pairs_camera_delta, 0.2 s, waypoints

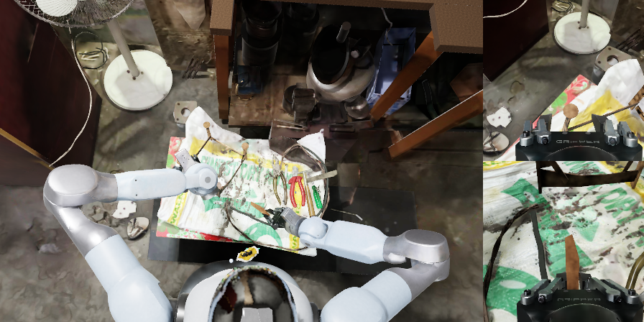R 96 212 1428, -49 -9 87, 62 -74 27, 18. L -221 5 1293, -35 -17 92, 81 -55 20, 58. Camera 1432, 1 -33 -94

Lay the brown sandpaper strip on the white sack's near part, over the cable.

R: position x=+0 y=+2 z=+3 rotation rx=+0.1 ry=-0.2 rz=-0.4 grip=+20 | L: position x=+0 y=+0 z=+0 rotation rx=+0.0 ry=+0.0 rz=+0.1 grip=-1
